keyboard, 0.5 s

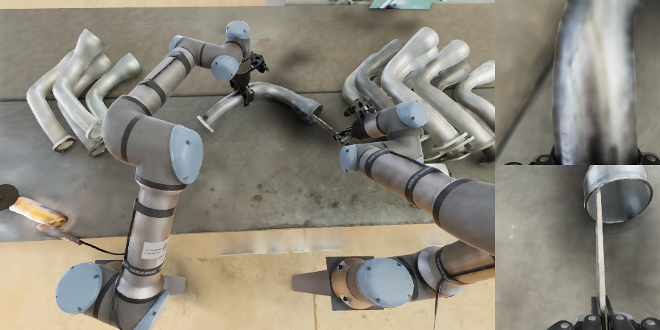R 350 874 505, -34 90 28, 76 9 65, 6. L -8 914 699, 4 99 -11, 58 -12 -80, 58. Camera 970, 1 91 40, 100 -2 0

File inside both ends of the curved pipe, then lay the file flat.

R> d21 r9 w21 k1 e1 j2 x6 L> x40
